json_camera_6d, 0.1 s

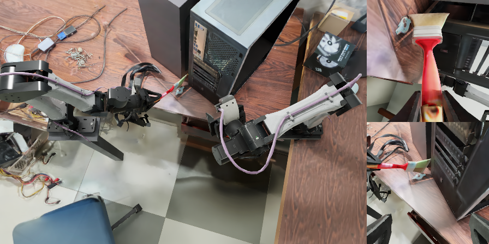R 119 -37 806, -38 -58 72, 90 -42 13, 74. L -104 -99 954, 85 -22 49, 31 -53 -79, 19. Camera 979, -1 -30 -95
{"right": {"position": [0.119, -0.037, 0.806], "rotation": [-0.233, -0.697, -0.679, 0.896, -0.425, 0.129], "gripper": 0.074}, "left": {"position": [-0.104, -0.099, 0.954], "rotation": [-0.430, -0.818, 0.381, 0.314, -0.532, -0.787], "gripper": 0.019}}

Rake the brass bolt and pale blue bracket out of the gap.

{"right": {"position": [0.119, -0.037, 0.806], "rotation": [-0.233, -0.696, -0.679, 0.896, -0.425, 0.128], "gripper": 0.075}, "left": {"position": [-0.116, -0.082, 0.954], "rotation": [-0.468, -0.788, 0.399, 0.298, -0.566, -0.769], "gripper": 0.000}}
